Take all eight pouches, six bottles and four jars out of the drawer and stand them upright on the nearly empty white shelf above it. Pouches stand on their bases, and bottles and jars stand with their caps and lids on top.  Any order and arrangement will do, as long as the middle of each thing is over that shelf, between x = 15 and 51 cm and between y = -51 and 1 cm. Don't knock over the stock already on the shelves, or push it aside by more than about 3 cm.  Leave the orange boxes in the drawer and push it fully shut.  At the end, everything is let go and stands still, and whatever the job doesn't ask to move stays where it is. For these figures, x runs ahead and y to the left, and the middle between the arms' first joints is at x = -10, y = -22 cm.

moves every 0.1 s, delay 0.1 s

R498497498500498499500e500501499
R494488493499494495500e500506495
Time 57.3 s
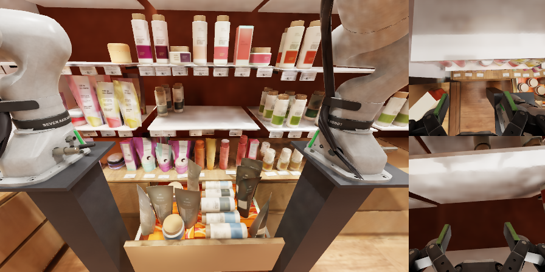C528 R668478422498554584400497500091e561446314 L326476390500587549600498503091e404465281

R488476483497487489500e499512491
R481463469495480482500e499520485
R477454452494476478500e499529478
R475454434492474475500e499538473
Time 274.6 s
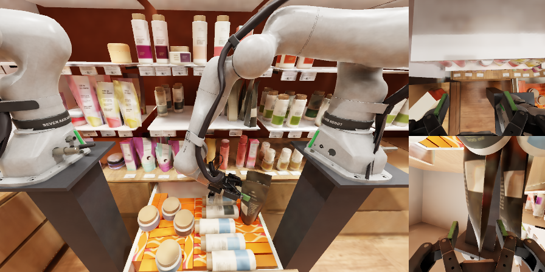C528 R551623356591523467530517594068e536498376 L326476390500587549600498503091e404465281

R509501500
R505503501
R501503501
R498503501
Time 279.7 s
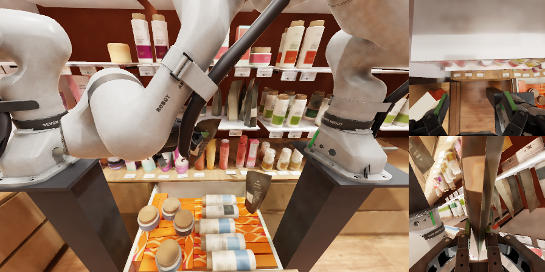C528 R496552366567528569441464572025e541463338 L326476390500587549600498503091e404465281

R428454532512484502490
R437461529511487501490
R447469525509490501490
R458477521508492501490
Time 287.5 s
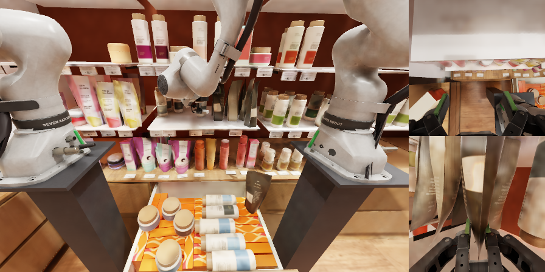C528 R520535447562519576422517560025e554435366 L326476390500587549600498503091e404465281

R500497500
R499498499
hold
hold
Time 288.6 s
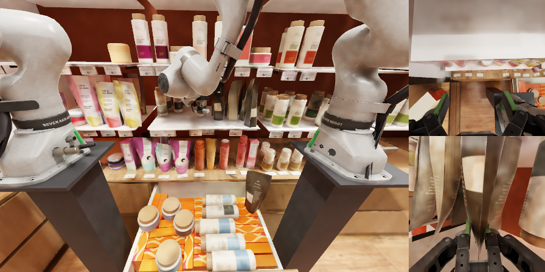C528 R520535447562520576422518559033e554434366 L326476390500587549600498503091e404465281

R499506499500500500523
R499507499500500500511
R500507499
R500507499
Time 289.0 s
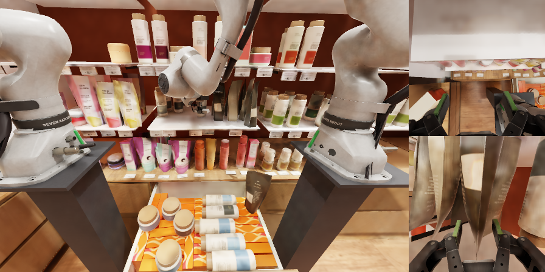C528 R520535448562519576421518559056e554434366 L326476390500587549600498503091e404465281

R499507499
R499507499
R499506499
R499505500
R499503500
R490498489
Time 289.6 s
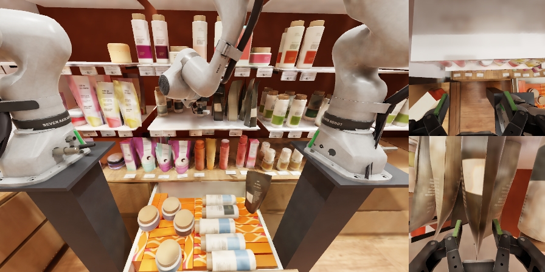C528 R520536447561519576421519559056e554435366 L326476390500587549600498503091e404465281

R480494477
R479492475
R476492467
R476495463501504500500
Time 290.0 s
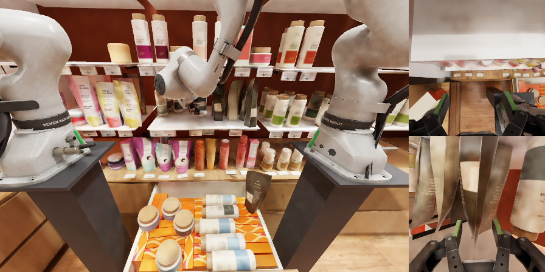C528 R514535442559520578419517557056e553436364 L326476390500587549600498503091e404465281

R476497463501504499500
R473498462500504499500
R472499461500504498500
R471499460500504498500
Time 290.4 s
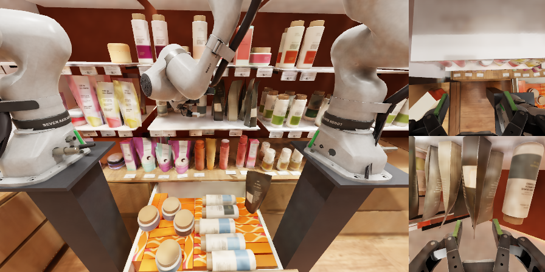C528 R506535431559520578419516557056e550439360 L326476390500587549600498503091e404465281

R479499470499504498500
R478499469499504498500
R477498467499504498500
R474497463499504498500
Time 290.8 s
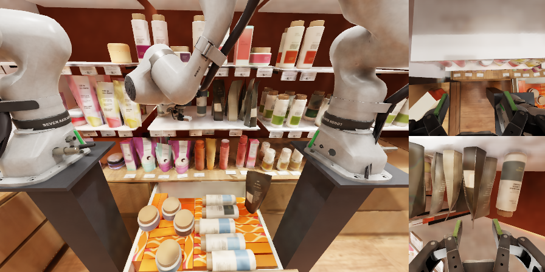C528 R498535423559520578419515557056e547444356 L326476390500587549600498503091e404465281

R479498469499504498500
R479500466499505498521
R478502464498505497521
R477503463498506498520
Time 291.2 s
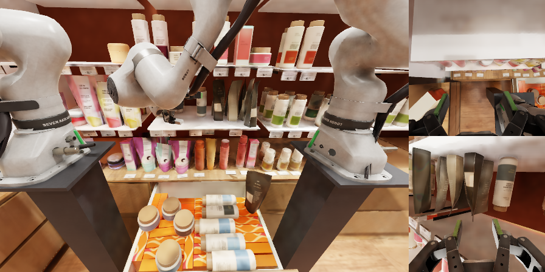C528 R491535413559520578420515558068e544449353 L326476390500587549600498503091e404465281

R485512462498509498509
R494521462498513499500
R507531469498516499500
R516537475499518500500
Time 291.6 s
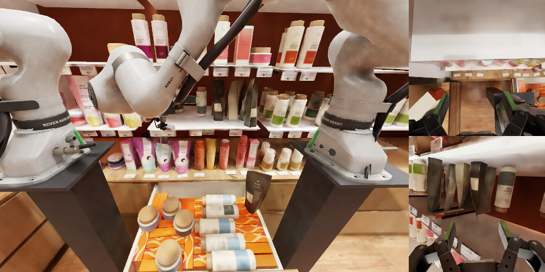C528 R489540403565521573424517563077e540458351 L326476390500587549600498503091e404465281

R522539480499519501500
R518528486500516501500
R518526487499516501500
R520527485499517502500
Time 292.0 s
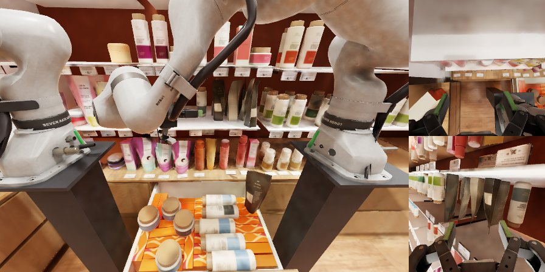C528 R494551399574520564433517573077e537467351 L326476390500587549600498503091e404465281

R524531481499519502500
R518524484499516501500
R519526484499516501500
R520529482499517501500
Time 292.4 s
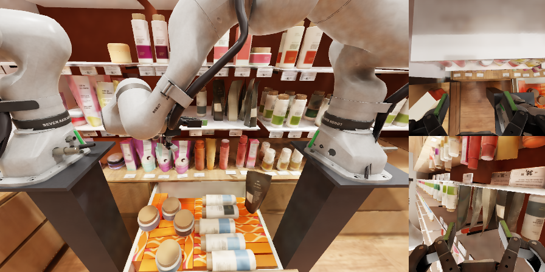C528 R501560396582522553443516581077e535473354 L326476390500587549600498503091e404465281

R524533480499519502500
R518525483499516501500
R518526483499516501500
R519528482499517502500
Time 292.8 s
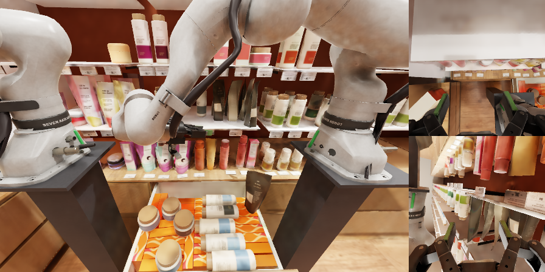C528 R507570393588523541455516588077e534478357 L326476390500587549600498503091e404465281

R522532479499519502500
R516525483499515502500
R516529484499515502500
R517532482499516503500
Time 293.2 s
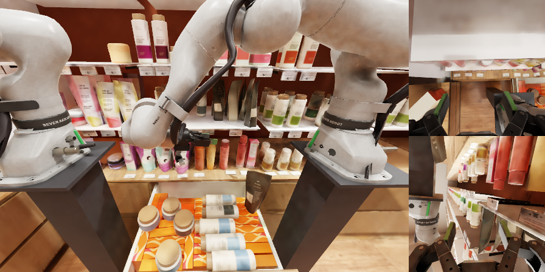C528 R514578389593523529467516593077e534482360 L326476390500587549600498503091e404465281

R520536480499518503500
R515528483499515502500
R517529484499515502500
R518531482499517502500
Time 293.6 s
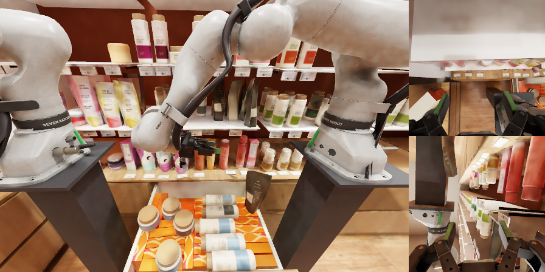C528 R520588386596525516479516597077e534487363 L326476390500587549600498503091e404465281

R521535479499518503500
R517526482499515502500e501507510
R520526483499515502500
R521527482499515501500
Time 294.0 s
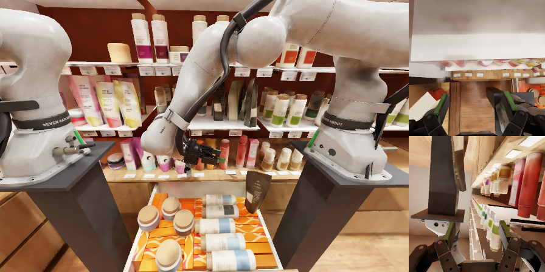C528 R525598382596527503492517598077e534490367 L326476390500587549600498503091e404465281

R524531481500516502500
R519522486500513501500
R522523487500511501500
R523522487500510501500
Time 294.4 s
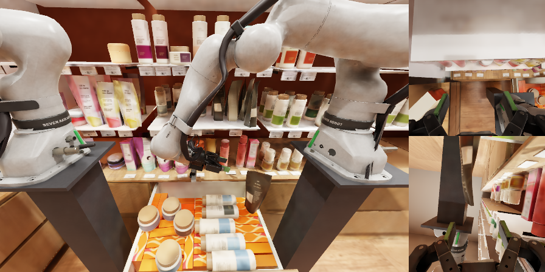C528 R532607379596528493503517599077e535493370 L326476390500587549600498503091e404465281

R524523486500510501500
R520517487500508500500
R518514488500507500500
R515511489500506501500
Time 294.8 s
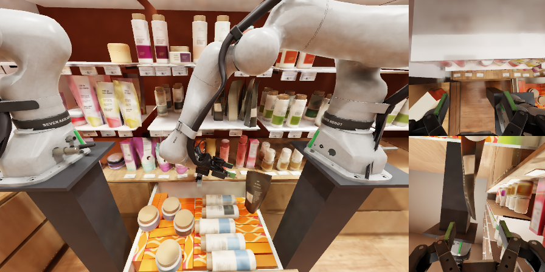C528 R539614378595528488507517598077e535494371 L326476390500587549600498503091e404465281

R513509489500505501500
R512507490500505501500
R510505490500505500500
R508504491500505500500
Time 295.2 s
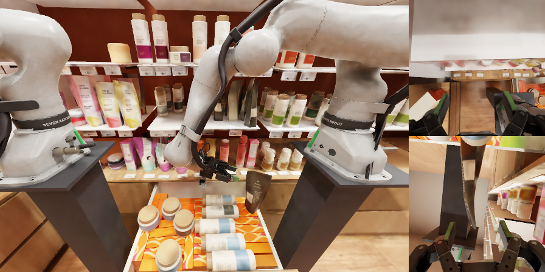C528 R543618377595528487508517598077e535495371 L326476390500587549600498503091e404465281

R507504491500505500500
R507504491500505501500
R507504491500505501500
R506502491500505501500
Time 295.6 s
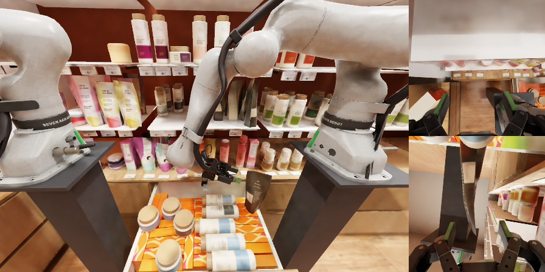C528 R545620376595528487509517598077e535495371 L326476390500587549600498503091e404465281

R504500492500505500500
R502499492500505500500
R500498492500504500500
R499498492500504501500
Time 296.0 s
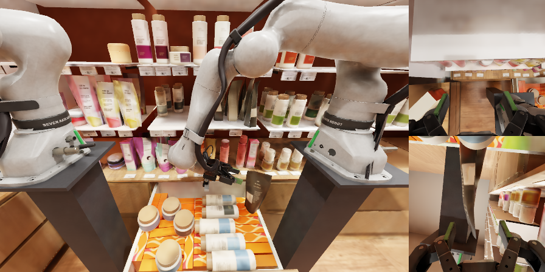C528 R546620376595528486509517598077e535496372 L326476390500587549600498503091e404465281

R499498492500504501500
R499498492500504500500
R500497493500504500500
R500497496
R500497498
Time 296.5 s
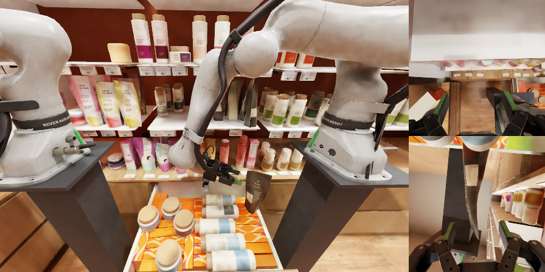C528 R546620375594528483512517598077e535496372 L326476390500587549600498503091e404465281

R500497499
R500497499
R500497499
R499497499
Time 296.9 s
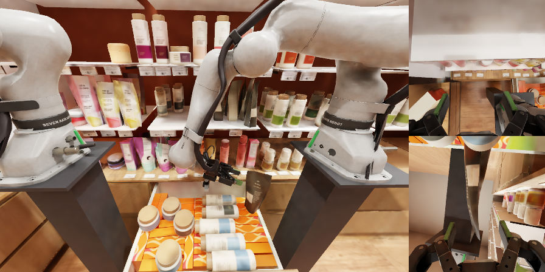C528 R546620374594528482513517598077e535495372 L326476390500587549600498503091e404465281

R499497500
R499497501
R500498501
hold
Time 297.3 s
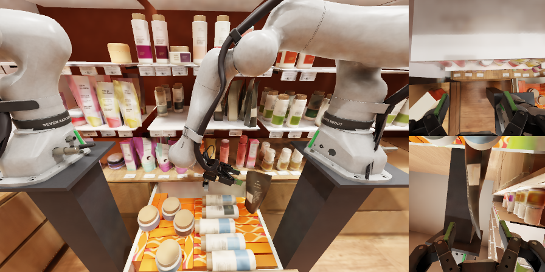C528 R546620374594528482513517598077e535495372 L326476390500587549600498503091e404465281

hold
hold
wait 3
R511501499
R522501498
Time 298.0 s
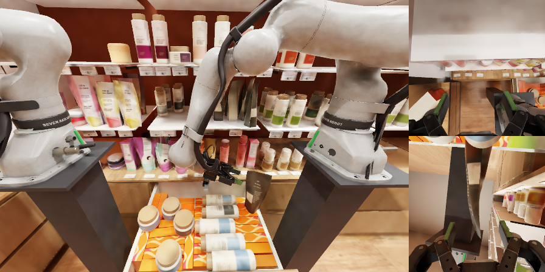C528 R546620374594528482513517598077e535494372 L326476390500587549600498503091e404465281

R530500497
R531497497
R527495497
R518494499
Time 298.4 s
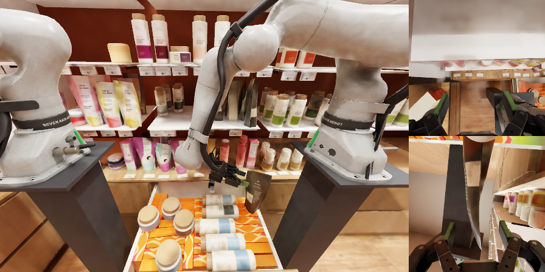C528 R555621373594528482514517598077e535492372 L326476390500587549600498503091e404465281

R513495499
R511496500
R510497500
R510497500
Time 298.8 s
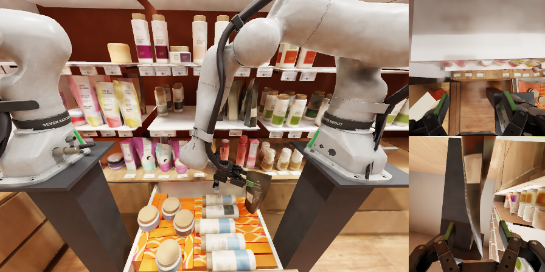C528 R559620372594528482514517598077e535489372 L326476390500587549600498503091e404465281

R510498500
R510498500
R509498501
R506498501
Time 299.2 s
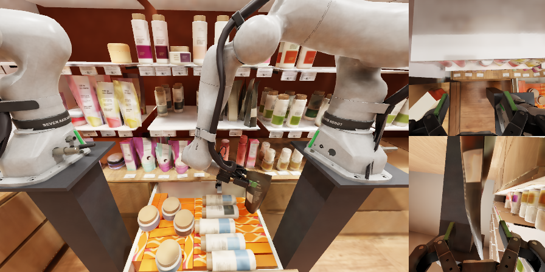C528 R562620372594528482514517598077e535488372 L326476390500587549600498503091e404465281

R503498501
R500498502
R499498502
R499498502
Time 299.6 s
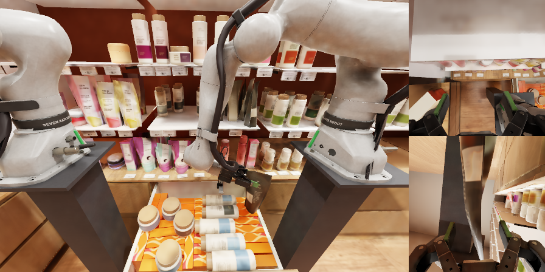C528 R563620372594528482514517598077e535487372 L326476390500587549600498503091e404465281

R499499502
hold
hold
hold
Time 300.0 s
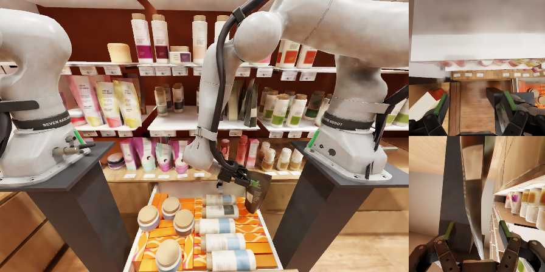C528 R562619372594529482514517598077e535486372 L326476390500587549600498503091e404465281

R501501501499499500460
R500501501499499500460
R500501501500499500460
R500501501500499500460
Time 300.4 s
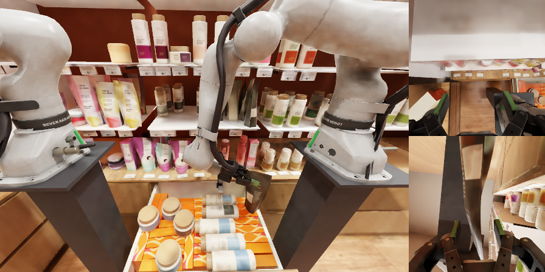C528 R562619372594528483513517598046e535486372 L326476390500587549600498503091e404465281

R500501501500500500460
R500501500500500500464
R500501500500500500475
R500501500500500500485
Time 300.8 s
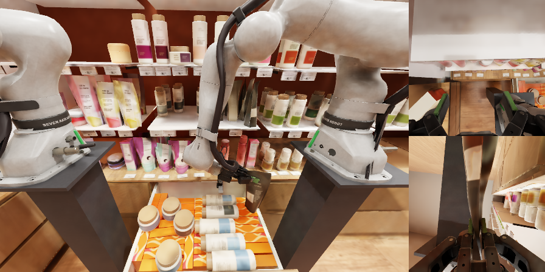C528 R563619372594528483513517598015e535486372 L326476390500587549600498503091e404465281

R500501500500500500486
R500501500500500500486
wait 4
R500491500
R500482500
R494467497
R488452493501499500490
R477435492503495501490
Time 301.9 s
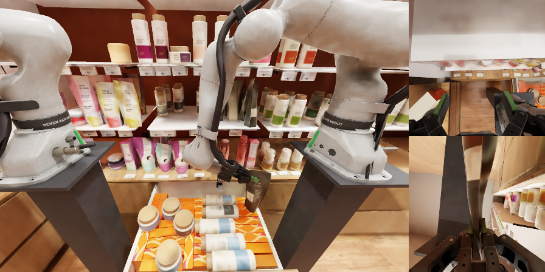C528 R561617372594530483512517598014e535482371 L326476390500587549600498503091e404465281

R470421491505491501490
R478433492505492500490
R477431498509487500490
R477430504512484501490
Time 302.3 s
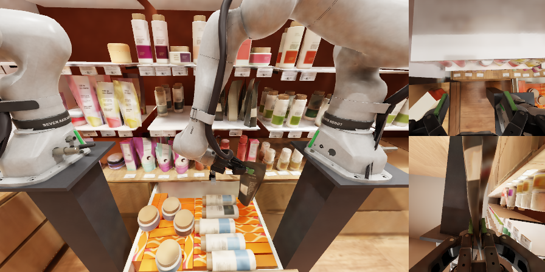C528 R551601370594534491504515599014e537469365 L326476390500587549600498503091e404465281

R473425509515480501490
R468420510516478503490
R466419510517477504490
R466420510517477505490
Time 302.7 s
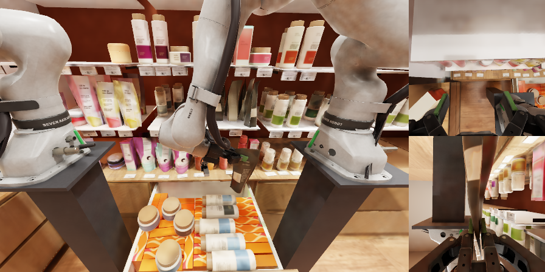C528 R541583372591538515482503598014e541456357 L326476390500587549600498503091e404465281

R468424511518478505490
R469427512518478505490
R470431513518478505490
R470433513518478505490
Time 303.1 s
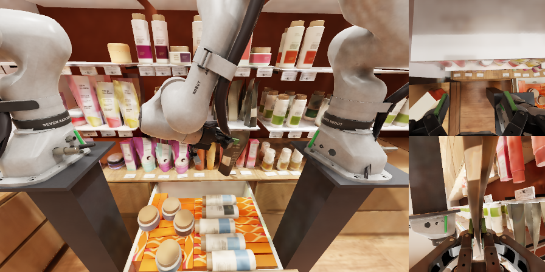C528 R530565374582540542459488591014e547444348 L326476390500587549600498503091e404465281

R470436512518478506490
R470437512518478506490
R471438511518478507490
R471438511519479507490
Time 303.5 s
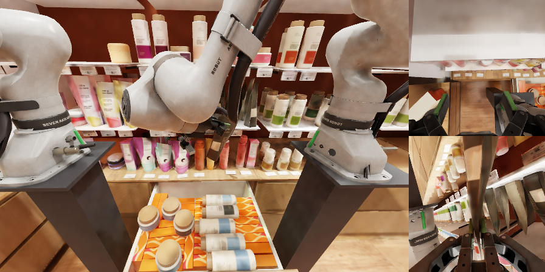C528 R519550377566536565440474575014e553437343 L326476390500587549600498503091e404465281

R472439513519479508490
R473440515518479508490
R483452516515484507490
R493464516511490505490
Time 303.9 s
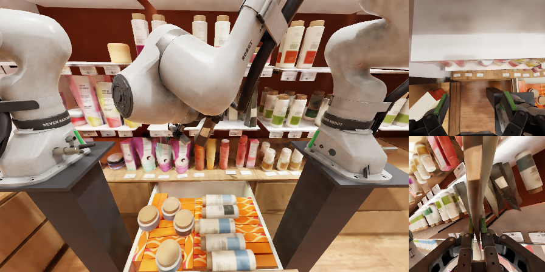C528 R510538380547530583427461556014e559432340 L326476390500587549600498503091e404465281

R499473516509495504490
R500479516507496504490
R499481515507497504490
R498482514506496505490
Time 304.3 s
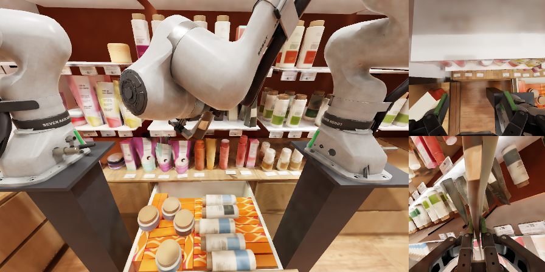C528 R511534383543526586424459551014e561430340 L326476390500587549600498503091e404465281

R497482513505496505490
R497483510505497505490
R498484507504498505490
R497485505504499505490
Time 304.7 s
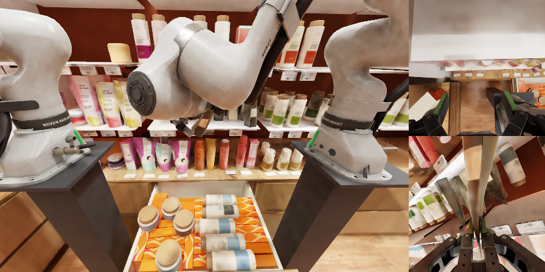C528 R511534386541525588423457548014e562429340 L326476390500587549600498503091e404465281

R496486504504499505490
R496486504504499504490
R496486504504499504490
R498487503503500503490
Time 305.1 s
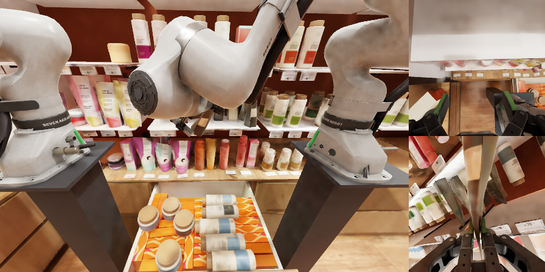C528 R510533386540525588424455547014e563428340 L326476390500587549600498503091e404465281

R500489501502500502490
R501492500
R501495500
R501498499
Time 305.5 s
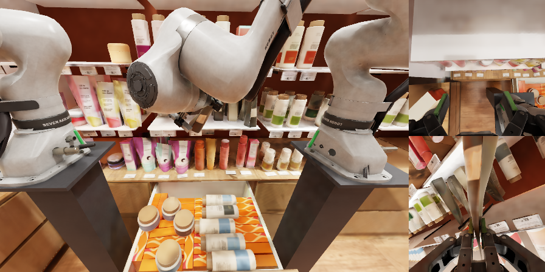C528 R510530387539525589425453546014e564427341 L326476390500587549600498503091e404465281

hold
hold
hold
hold
hold
hold
R499502500
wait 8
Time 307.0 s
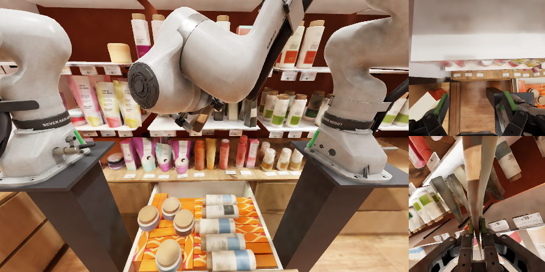C528 R511530387539524589425453546014e564427341 L326476390500587549600498503091e404465281

hold
hold
hold
hold
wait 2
